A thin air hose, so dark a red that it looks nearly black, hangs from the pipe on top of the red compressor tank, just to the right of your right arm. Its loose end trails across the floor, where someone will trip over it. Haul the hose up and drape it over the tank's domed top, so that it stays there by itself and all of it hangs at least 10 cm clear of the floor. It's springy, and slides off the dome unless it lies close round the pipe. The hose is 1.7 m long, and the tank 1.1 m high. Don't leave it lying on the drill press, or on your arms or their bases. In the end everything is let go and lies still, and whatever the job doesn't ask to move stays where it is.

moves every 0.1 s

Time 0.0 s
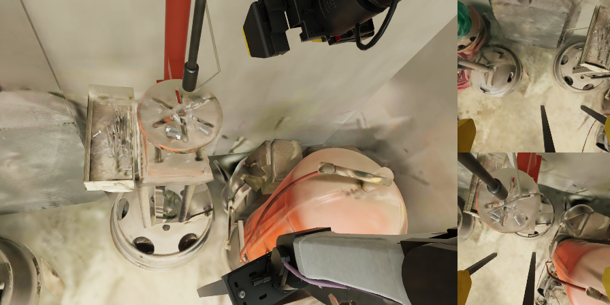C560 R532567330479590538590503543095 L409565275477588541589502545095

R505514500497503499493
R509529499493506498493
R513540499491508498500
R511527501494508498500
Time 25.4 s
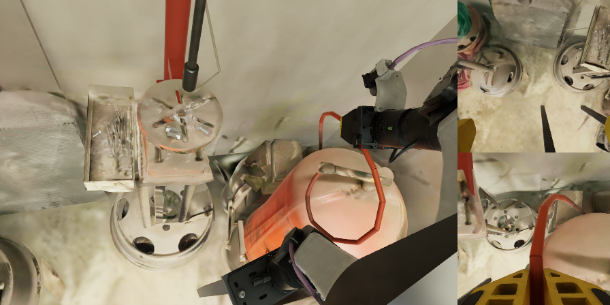C560 R575603324489585551599506512009 L409565275477588541589502545095

R484504499497506495492
R483504500498504495492
R482504500498503496492
R481505502498499496492
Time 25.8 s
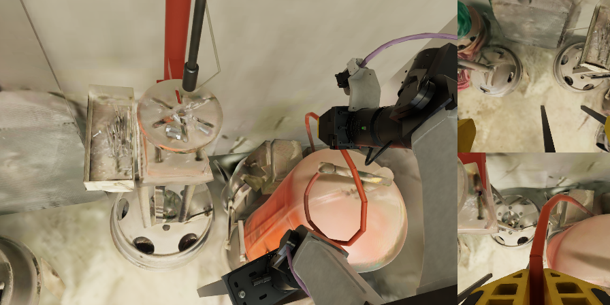C560 R565604323487586549598505517009 L409565275477588541589502545095

R481505504499494496492
R482506506499492496492
R485506506500491496492
R489504507501492496492
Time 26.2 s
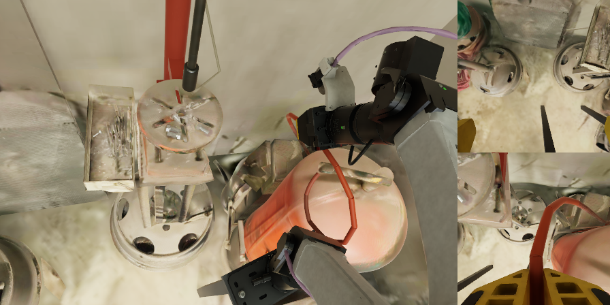C560 R555606322481587546595505530009 L409565275477588541589502545095

R497503508501496496492
R498503509502496496492
R498503509502496496492
R497503509502496496492
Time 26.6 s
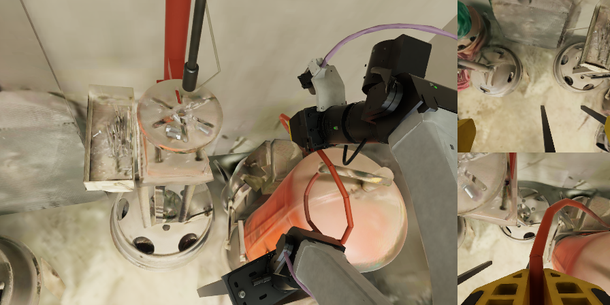C560 R552606322478587544593505536009 L409565275477588541589502545095

R497502510502496497492
R498502511502496497492
R498503511502496497492
R497502511503495497492
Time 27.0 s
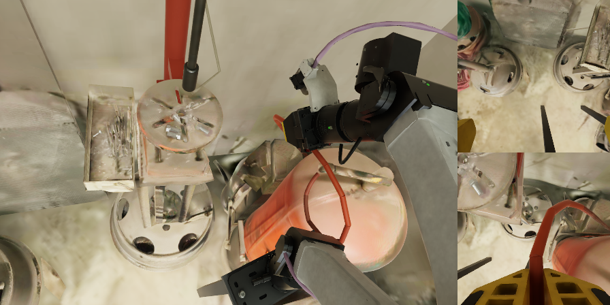C560 R550607322476588542591505541009 L409565275477588541589502545095

R499501511503497497492
R501500511503499497492
R503500512503500498492
R505500512503501498492
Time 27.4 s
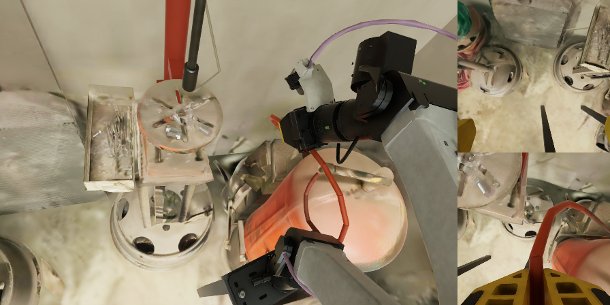C560 R548607321475588541590505544009 L409565275477588541589502545095

R505500512503501498492
R505500512503501498492
R505499511504501498492
R505499508503501498492
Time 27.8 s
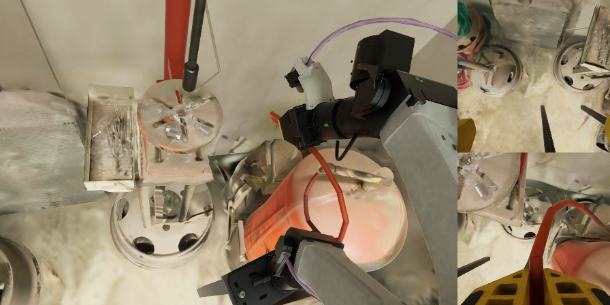C560 R549607323475587542590504544009 L409565275477588541589502545095

R504499505502501498492
R503500502
R503500501
R503501500
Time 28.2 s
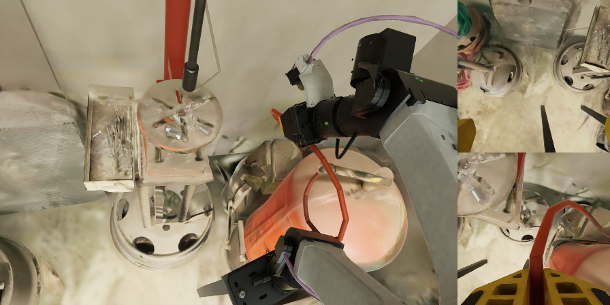C560 R549607325476587544590503544009 L409565275477588541589502545095

R502501499
hold
hold
hold
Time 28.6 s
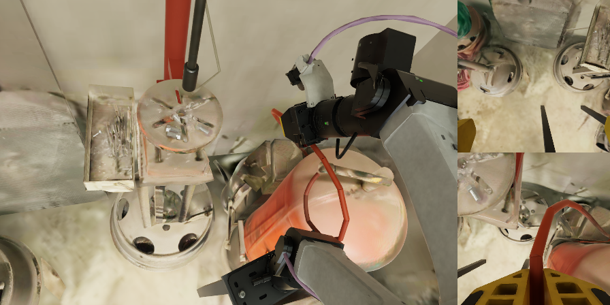C560 R550607325477587544590502544009 L409565275477588541589502545095

hold
hold
R515499501501500501492
R529497504502500501492
R534496505503500502492
